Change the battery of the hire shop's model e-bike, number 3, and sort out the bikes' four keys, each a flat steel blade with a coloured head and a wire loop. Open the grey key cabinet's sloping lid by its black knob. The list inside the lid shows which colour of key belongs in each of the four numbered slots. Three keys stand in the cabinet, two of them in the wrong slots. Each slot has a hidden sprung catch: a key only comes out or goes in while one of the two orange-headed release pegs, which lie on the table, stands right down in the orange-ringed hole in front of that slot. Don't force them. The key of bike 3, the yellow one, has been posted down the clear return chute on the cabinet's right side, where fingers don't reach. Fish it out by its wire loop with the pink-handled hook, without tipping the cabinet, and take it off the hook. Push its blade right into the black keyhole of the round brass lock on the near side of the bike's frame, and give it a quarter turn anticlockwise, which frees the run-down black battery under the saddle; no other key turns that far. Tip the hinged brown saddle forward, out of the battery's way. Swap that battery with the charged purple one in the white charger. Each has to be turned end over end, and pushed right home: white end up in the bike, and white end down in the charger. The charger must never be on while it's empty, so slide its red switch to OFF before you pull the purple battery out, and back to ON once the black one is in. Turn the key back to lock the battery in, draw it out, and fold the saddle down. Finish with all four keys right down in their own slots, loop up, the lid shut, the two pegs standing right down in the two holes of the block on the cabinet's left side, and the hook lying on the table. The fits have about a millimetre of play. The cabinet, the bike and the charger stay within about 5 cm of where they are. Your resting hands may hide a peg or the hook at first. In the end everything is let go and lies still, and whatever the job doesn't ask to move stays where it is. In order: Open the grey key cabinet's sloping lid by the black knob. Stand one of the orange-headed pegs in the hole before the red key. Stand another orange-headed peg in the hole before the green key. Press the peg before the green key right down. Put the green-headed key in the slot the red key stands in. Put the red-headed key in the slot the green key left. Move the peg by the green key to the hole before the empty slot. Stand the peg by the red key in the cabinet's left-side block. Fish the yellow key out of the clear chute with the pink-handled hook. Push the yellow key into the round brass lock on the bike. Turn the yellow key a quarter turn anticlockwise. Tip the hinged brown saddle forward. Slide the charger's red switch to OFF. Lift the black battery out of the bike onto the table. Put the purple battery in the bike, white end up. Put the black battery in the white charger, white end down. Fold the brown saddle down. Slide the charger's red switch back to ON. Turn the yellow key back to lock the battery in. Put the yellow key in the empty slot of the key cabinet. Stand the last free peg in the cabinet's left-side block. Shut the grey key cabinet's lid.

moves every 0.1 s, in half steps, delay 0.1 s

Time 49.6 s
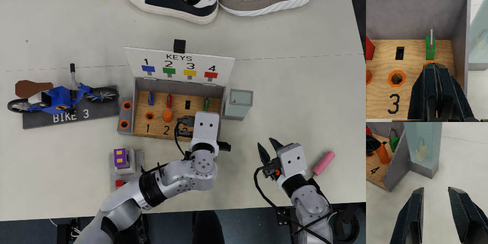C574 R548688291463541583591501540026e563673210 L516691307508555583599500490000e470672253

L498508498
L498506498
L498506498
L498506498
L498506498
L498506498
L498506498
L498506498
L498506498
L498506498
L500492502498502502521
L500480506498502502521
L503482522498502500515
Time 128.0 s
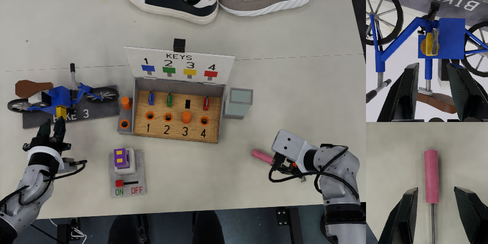C574 R557700284455587521544502590039e571651230 L427686303496542591405527484029e412647224

L506512496512500503500
L502512496512498505500
L502514494510498505500
L502512494510498503500
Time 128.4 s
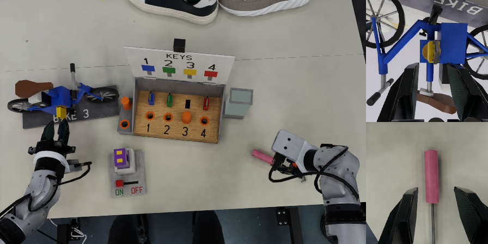C574 R557700284455587521544502590039e571651230 L428688303495535593405527485029e413651224

L500506496
hold
hold
L502504498
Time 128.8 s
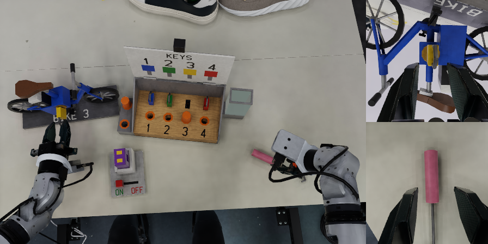C574 R557700284455587521544502590039e571651230 L428689302494532595405528485029e413654224

L502504498
hold
hold
hold
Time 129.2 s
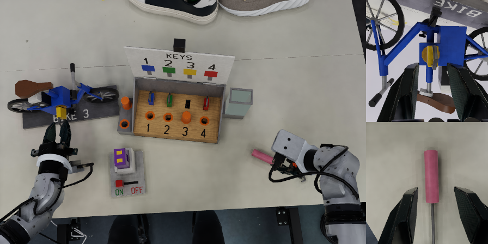C574 R557700284455587521544502590039e571651230 L428690302494532595405527485029e413654224

hold
L499504512500502502500
L499508524500504502500
L499508526
L495510522500502502500
L497508518
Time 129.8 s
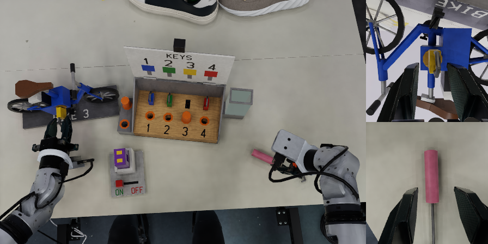C574 R557700284455587521544502590039e571651230 L428691305496531595404526487029e414656226

L497506518500504502500
L497506518
L497504516
L499502510
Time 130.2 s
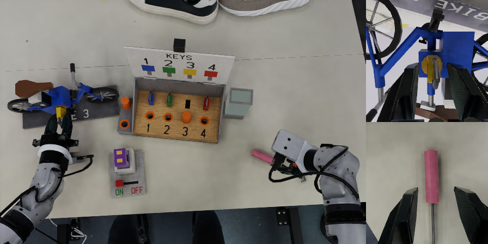C574 R557700284455587521544502590039e571651230 L428692308497531595404525488029e415657228

L500500504
L500498502502500500470
L500498504502500500470
L500498504502500500484
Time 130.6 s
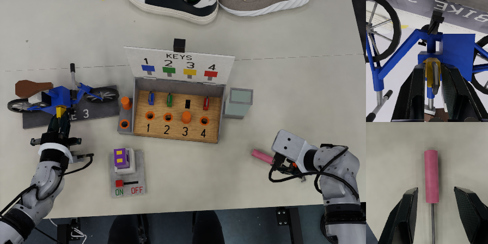C574 R557700284455587521544502590039e571651230 L428693309497532595404525488014e415658228

L500498502500500500489
L500496502500500498489
L500498502500500500489
L500498504
L500498506
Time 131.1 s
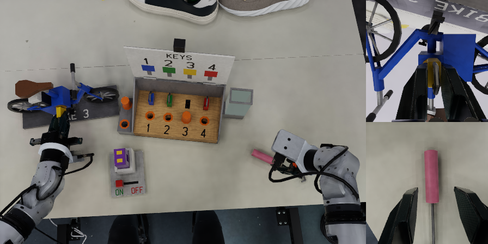C574 R557700284455587521544502590039e571651230 L428693309497531595404525489012e415658228

L500498506503500482490
L502498504506500466490
L502498504508500454490
L502496504508500454490
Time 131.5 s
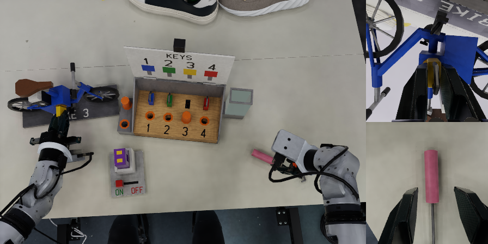C574 R557700284455587521544502590039e571651230 L428693310501530595407536490012e415659228

L502496502508500452490
L502496502506498452490
L500496502506498452490
L500498502506500452490
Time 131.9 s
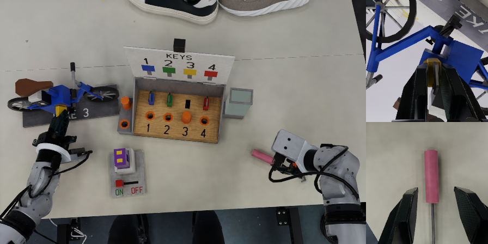C574 R557700284455587521544502590039e571651230 L428693310508524597420560492012e416661227

L500498502506500452490
L500498502506498452490
L500498500506498452490
L498496502506498452490
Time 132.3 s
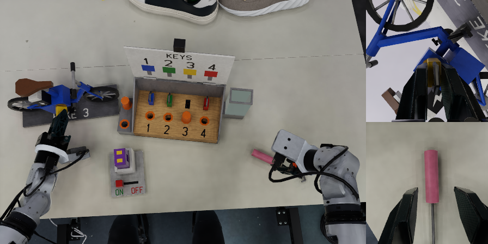C574 R557700284455587521544502590039e571651230 L429692310514517598439579495012e416663226

L500498500506498452490
L500498500506500452490
L498498502506498452490
L500498500504500452490
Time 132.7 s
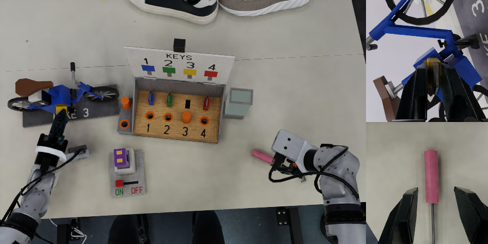C574 R557700284455587521544502590039e571651230 L429692310517508598463593499012e418666225

L500498500504500452490
L498500500504500452490
L498500500506500452490
L498500500504498452490
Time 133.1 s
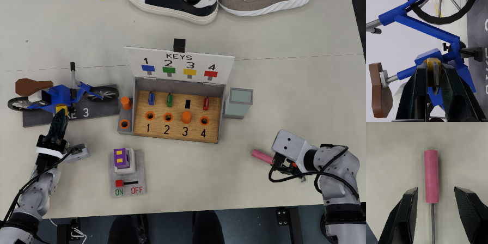C574 R557700284455587521544502590039e571651230 L430692310519499598490599503012e419669225

L498500500504498452490
L498500500504500452490
L498500500504500452490
L498502500504500452490
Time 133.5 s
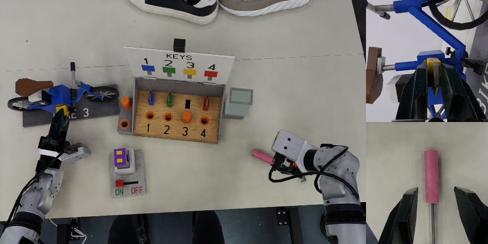C574 R557700284455587521544502590039e571651230 L430691310517490598518598507012e421671226

L498502500502500468490
L498502500499500484490
L500504500496498506490
L500506500495498520490
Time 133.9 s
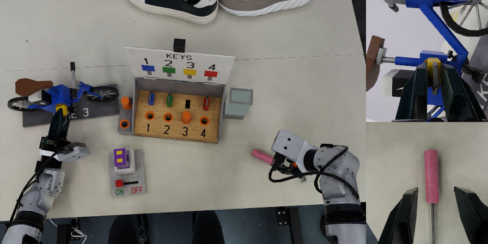C574 R557700284455587521544502590039e571651230 L430691310516486598532594508012e422673227

L502506500495498518490
L500504500497500510490
hold
hold
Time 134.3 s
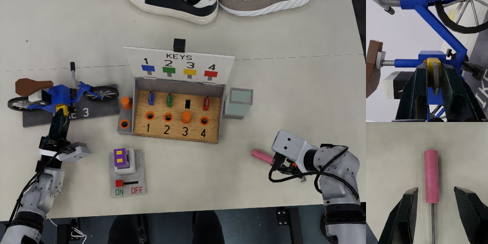C574 R557700284455587521544502590039e571651230 L430691310516488598525596508012e422672226

hold
hold
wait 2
R473494489500500504461 L500502500498500500519
R445488477501500510461 L500502500498500500519
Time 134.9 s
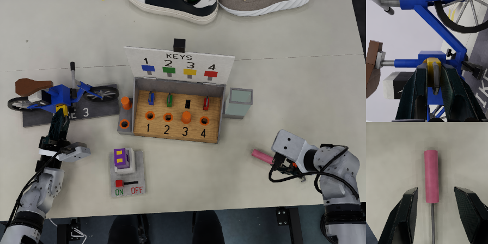C574 R557700283455587520544502590032e571651230 L430691310516489598524597507013e422672226

R419480472503500514475 L502500500500500498515
R437480487503498512495 L502498498
R437480487503498512500
R433482485501502512500
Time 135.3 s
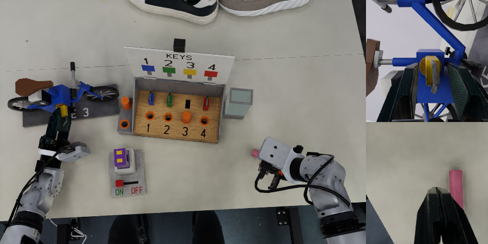C574 R547698279450584520544504590000e572648226 L429691311516490598524597506029e422672226

R417482474501500514500
R441484483501500510500
R441486483502500508500
R433486483500502508500
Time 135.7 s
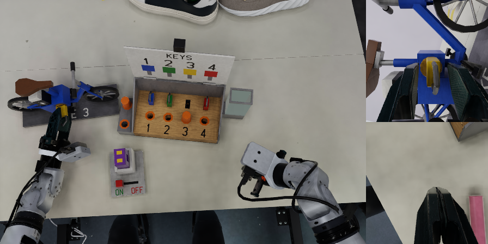C574 R536696276446581521544506589000e572648225 L430691310516489598525597507029e422672226

R417486476499500510500
R441492479498500508500
R441500475496500508500 L495500472
R433502475496500508500 L491498443
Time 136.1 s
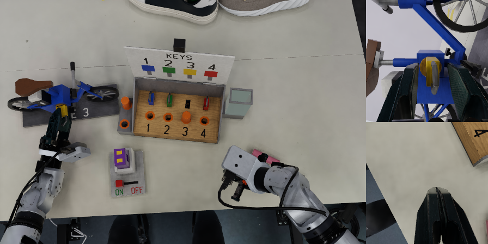C574 R525693274442578523544507589000e572650227 L430692310516490598525597506029e421672225

R417500470497498512500 L490490425
R445504473496498506500 L496482454
R443510473494498504500 L483466475504498506500
R433512475496496504500 L467452486501496514500
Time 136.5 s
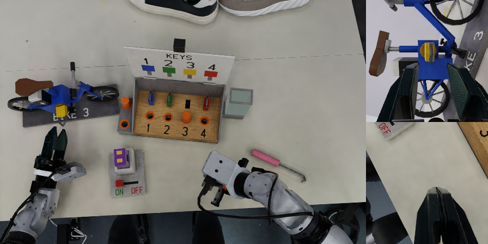C574 R513692271438575524544508589000e570656232 L428692299516491598525597505029e418668217

R415512470496494508500 L453446482499494520500
R447516471494496502500 L470460490499496512500
R445516473496494502500 L471460519499496516470
R437518475498494502500 L470458543497494520470
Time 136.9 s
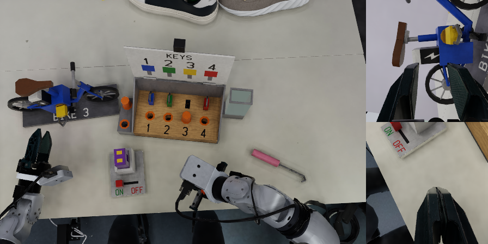C574 R502693269435573523543509590000e564664239 L421685296515493599516599504023e414661214

R417518470498492504500e454530546 L459454554497492526484
R445516473496494502500e470512531 L466470536495492520500
R443518473496494500500 L472482533495494514500
R431516472500494500500 L478486537497496510500
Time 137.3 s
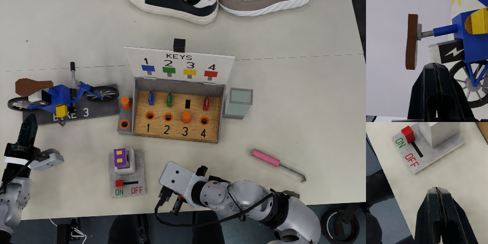C574 R491694267434572522540508591000e557668246 L417679304513497599504600503000e413658218

R415516470500494500500 L480482547499496510500
R445514475 L486496529496498508500
R443514477498496496500 L489504525496498506500
R435512483502498494500 L491504526
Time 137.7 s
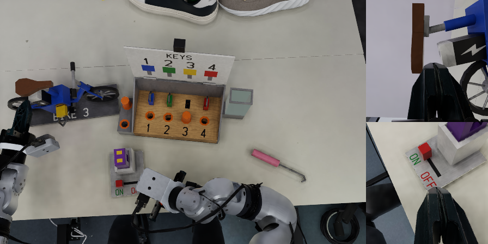C574 R480696264434571523539506592000e547672252 L415676311511497599501600502000e414659223

R413512478502496496500 L490500534
R445514485500498494500 L491500522
R444516495500500492500 L494490510
R437518509503502488500 L496478500
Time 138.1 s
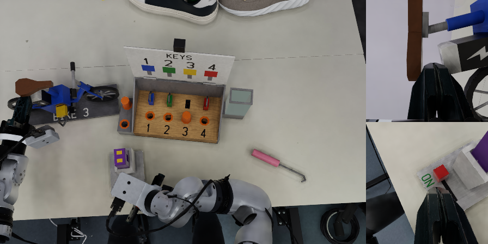C574 R468698263436573524539503592000e535673256 L414676315511498599501600502000e416661227

R419520508503500488500 L498464502
R451520512503502488500 L496468502
R474512503 L500460504
R490504495 L506448504
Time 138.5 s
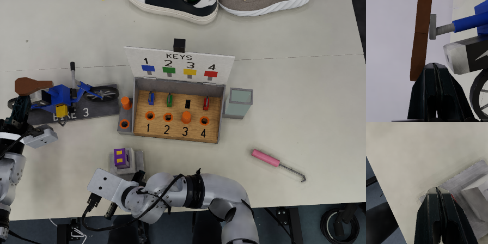C574 R459701265441577526540500591000e524672259 L414674315512500599500600500000e415659227

R490496492 L518440505
R491494490 L526440507
R489494489e488510491 L534450508
R489494489e489512489 L540456508
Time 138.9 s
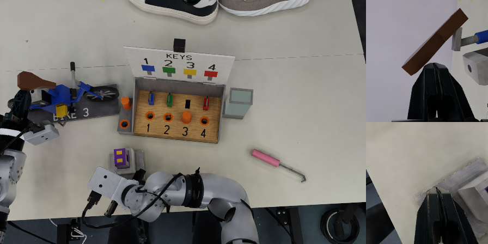C574 R458701266442577526541500591000e524672259 L418667316512501599500600499000e414656226

R494494494 L544464510
R500496502 L546470510
L530480508
R498498498 L514490503
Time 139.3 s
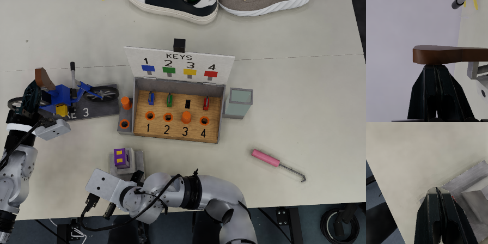C574 R458701265442577526540499592000e523673258 L425663317511499599501600501000e414656227

L502490500
L503490488
L501490476
L499486472
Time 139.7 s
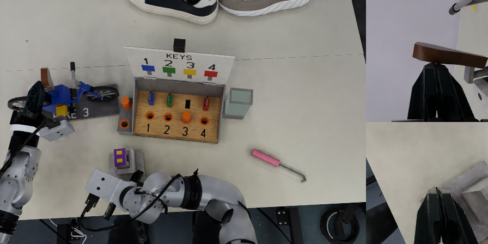C574 R458701265441577526539500592000e523673257 L426664316511500599500600499000e414656226

Re494510492 L497478478
Re494510492 L499478482
L497482484
R502502504 L497482486e499498484
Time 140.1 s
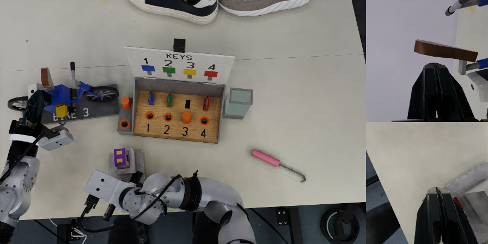C574 R457700264441577525539500592000e522674257 L426663312512500599500600500000e413654222

L497482486e499498486
L497482488
L498482494506498504500
L498482500506498504500
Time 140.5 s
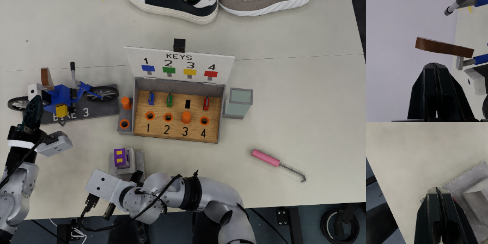C574 R457701265441577526539500592000e522674257 L426663309511500599501600500000e412654220

L498486502
L498488502
L498488500
L498490500
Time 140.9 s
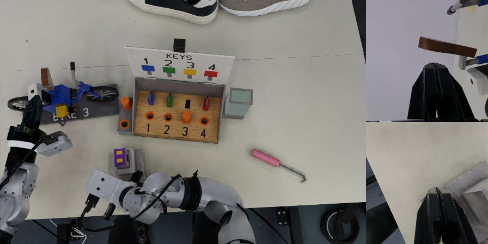C574 R457701265441577526539499592000e522674257 L426662309511499599500600501000e412653219

L498492500
hold
hold
hold
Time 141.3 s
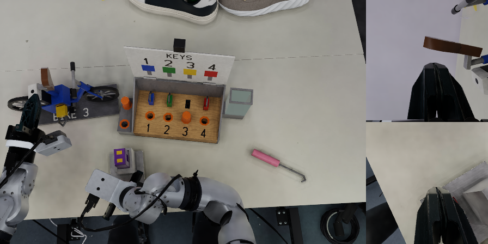C574 R457701265441577526539500592000e522674256 L426661309511498599500600502000e412653219

hold
R490510501 L494510502493504514536
R480522503500500502500 L488516503489510527536
R474530507 L484524503484514537525
R474534509 L486530503480514537506
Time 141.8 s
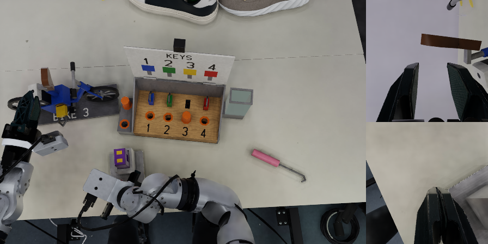C574 R455703265440576525539501592000e521675256 L424662309514503599489599499032e412650220

R494524508 L486530501480514539500
R512512505 L484528501482514539500
R526502503 L484530499480514539500
R532500502 L482530499480512539500
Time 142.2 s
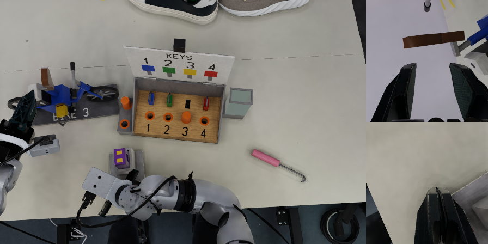C574 R454706266440576525540501592000e521675255 L423665310521516596465593492035e412646221

R536498502 L484532497478512539500
R538500504 L484532497478512539500
R536498502 L484532497478512539500
R536498502 L484534495478512539500
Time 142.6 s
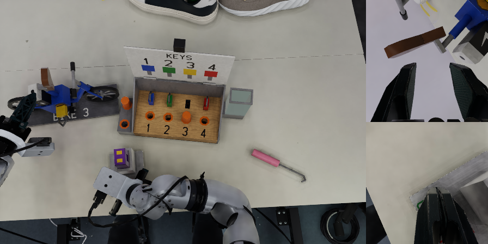C574 R460706267440576526540500592000e527676255 L421669310523531592443581487035e412644223

R526498501 L486532495478512541500
R512500501 L486534495478512539500
R510488495 L488532495478510533500
R512476491 L490530494483506527500
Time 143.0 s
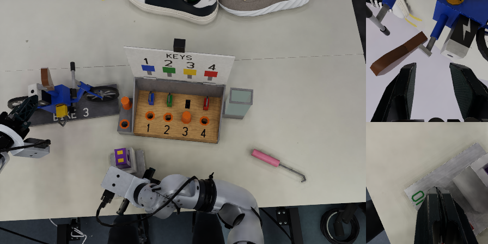C574 R464706267440576526540500592000e530676255 L419672310521546586424563485035e412643226

R515470487 L492524494485504519500
R511472487 L494518496489504515500
R508476490 L496510500492504510500
R506486494 L494516500489506517500
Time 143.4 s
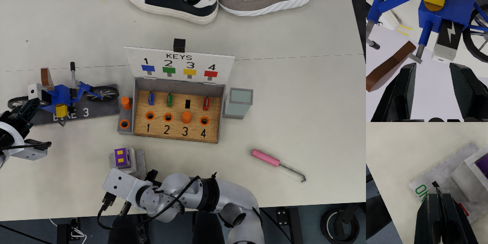C574 R465702265440576526540500592000e530675256 L418674309518554582416552484035e413643227

R504494496 L494520500485508525500
L494522498485506523500
L492524496483506525500
L492524498483508527500
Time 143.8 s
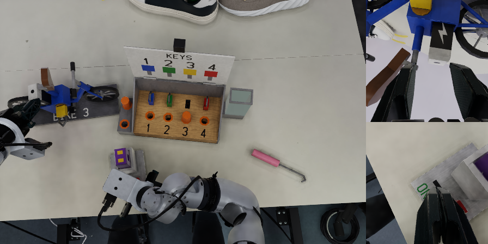C574 R466701265440576526540500592000e531675256 L417676310514561578409539485035e413644230

L492520500485506523500
L492520496489502513500
L496512496494500506500
L500506498
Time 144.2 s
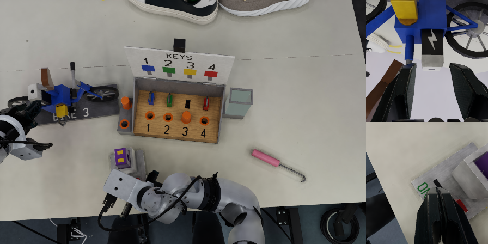C574 R466701265440576525539500592000e531675256 L416678310508567574405527486035e414644232

L500504498
hold
hold
hold
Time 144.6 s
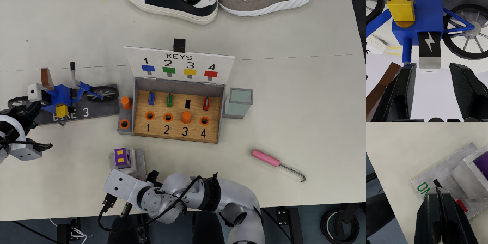C574 R466700265440576525539500592000e531675256 L415679309508568573404526486035e414644232

hold
R487490479504486506540 L503512512
R474478457505472510540 L505522526
R460466456507460510540 L502530534
